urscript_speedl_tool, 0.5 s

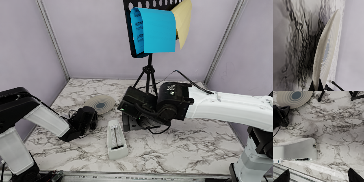R 9 413 318, -26 82 52, 96 14 25, 87. L -232 598 506, 5 47 88, 4 -88 47, 4. Camera 633, 1 64 77, 100 -2 0

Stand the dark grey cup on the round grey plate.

speedl(in_tool([0.056, 0.126, 0.004, 0.05, 0.02, 0.06]), a=5) # right
rq_move(53) # right
speedl(in_tool([-0.001, -0.001, 0.001, 0.01, 0.00, 0.01]), a=5) # left
rq_move(255) # left
